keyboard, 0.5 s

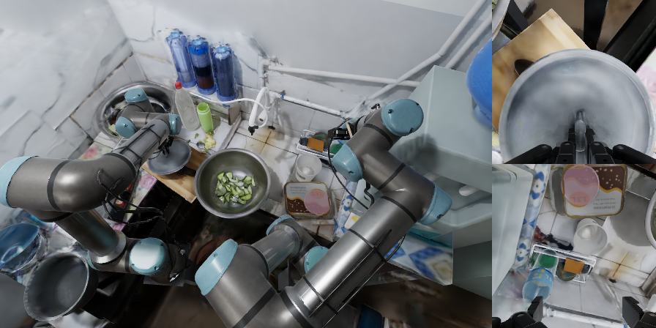R 327 651 467, 3 88 47, -100 0 7, 88. L -388 961 619, 11 98 -17, -96 6 -26, 13. Camera 1077, -1 87 49, 100 1 0

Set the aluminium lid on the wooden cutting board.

L> r1 x12
